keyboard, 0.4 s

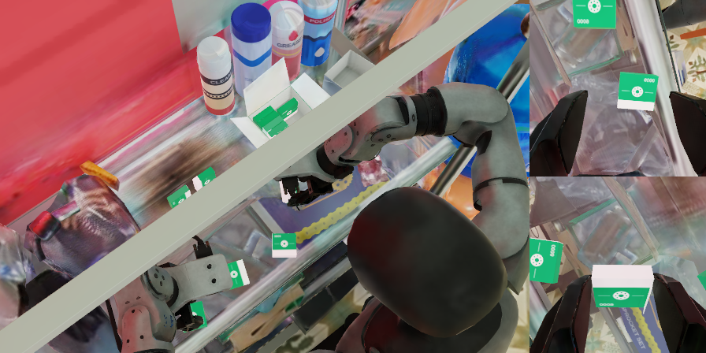R 41 907 364, -52 85 -9, -15 1 99, 40. L -107 895 183, 27 96 9, 31 0 -95, 59. Camera 959, 0 92 39, 100 0 0

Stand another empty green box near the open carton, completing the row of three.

R> a21 f2 w4 e13 j10 x5
